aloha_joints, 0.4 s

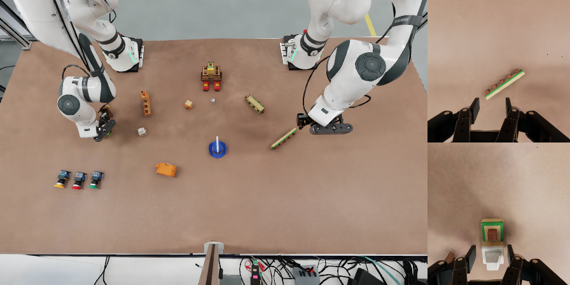R joints 35 21 -33 -143 -3 150 -50, 420 -573 18, -17 -24 -96, 83 -56 -1, 54. L joints -44 1 27 -130 0 131 -17, 502 388 203, 0 -1 -100, 2 -100 1, 46. Camera 826 28 928, -33 -2 -94, 0 100 -2
[-0.768, 0.019, 0.474, -2.268, 0.000, 2.290, -0.290, 0.52, 0.608, 0.365, -0.581, -2.491, -0.061, 2.622, -0.869, 0.60]

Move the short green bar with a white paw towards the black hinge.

[-0.768, 0.019, 0.474, -2.268, 0.000, 2.290, -0.290, 0.51, 0.598, 0.381, -0.574, -2.489, -0.026, 2.647, -0.901, 0.11]
